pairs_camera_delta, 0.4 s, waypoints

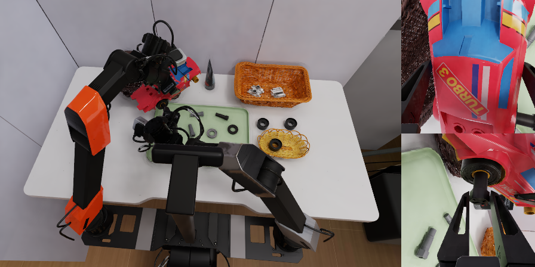R -118 -73 788, -19 -66 73, 34 -74 -58, 20. L -103 -185 801, 27 -10 96, 59 80 -9, 90. Camera 799, 1 -49 -87

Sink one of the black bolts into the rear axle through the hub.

R: position x=-8 y=-10 z=+8 rotation rx=+0.0 ry=+0.2 rz=+0.5 grip=+13 | L: rotation rx=+0.1 ry=-0.1 rz=-0.2 grip=-40
